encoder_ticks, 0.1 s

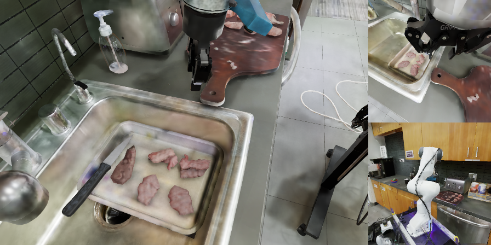R joints 31 28 15 -110 -20 145 19, 476 464 83, 15 6 -99, 62 -78 5, 57. Camera 252 797 422, 39 -49 -78, -83 -56 -7
2398,2367,2217,798,1825,3693,2267,57

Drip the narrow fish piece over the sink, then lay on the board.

2438,2473,2224,940,1823,3632,2259,56
